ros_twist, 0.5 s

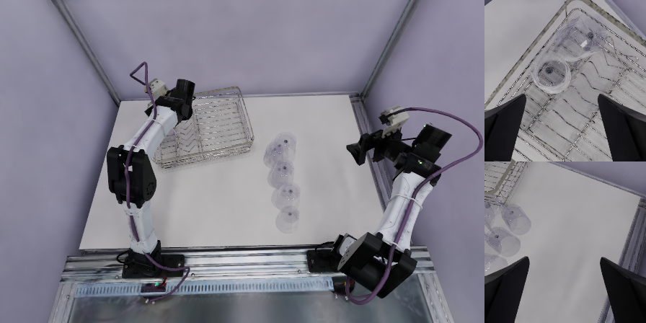R 298 -365 279, 85 41 -34, 43 -90 0, 90. L 498 270 180, 56 58 -59, 74 -67 4, 89. Camera -156 -6 947, 51 1 -86, -3 -100 -2

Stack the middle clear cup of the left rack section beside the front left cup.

right_twist: {linear: {x: 0.000, y: 0.000, z: 0.000}, angular: {x: 0.00, y: 0.00, z: 0.00}}
right_gripper: {position: 0.090}
left_twist: {linear: {x: 0.015, y: 0.036, z: -0.022}, angular: {x: 0.00, y: 0.01, z: 0.12}}
left_gripper: {position: 0.090}
